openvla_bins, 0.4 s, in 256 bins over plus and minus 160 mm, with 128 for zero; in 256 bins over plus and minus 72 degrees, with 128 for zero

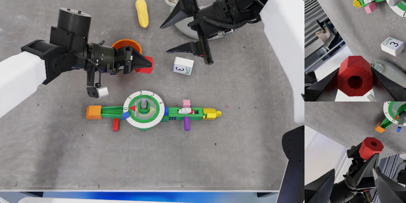R 34 -140 563, -82 23 53, 23 97 -6, 52. L -21 -90 614, 86 6 50, -50 -7 86, 40. Camera 706, 2 -46 -89

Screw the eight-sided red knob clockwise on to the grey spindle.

128 128 128 128 128 128 151 129 115 122 127 153 113 0
